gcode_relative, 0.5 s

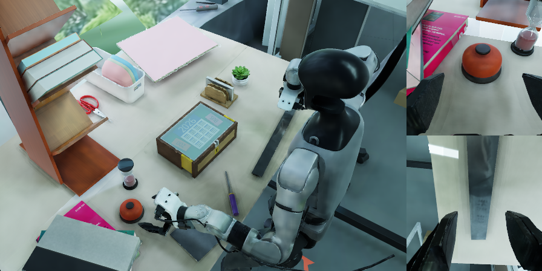R 188 -263 65, 1 -14 -99, 99 16 -1, 51. L 317 326 53, 90 26 -35, 27 -96 -1, 84. Camera -129 679 1012, 38 -52 -76, -81 -59 0

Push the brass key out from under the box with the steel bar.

T1 G91 G1 X1.8 Y-7.4 Z-19.7 A0.1 B0.2 C-0.3 S50.3
T2 G91 G1 X0.0 Y0.0 Z0.0 A0.0 B0.0 C0.0 S84.1
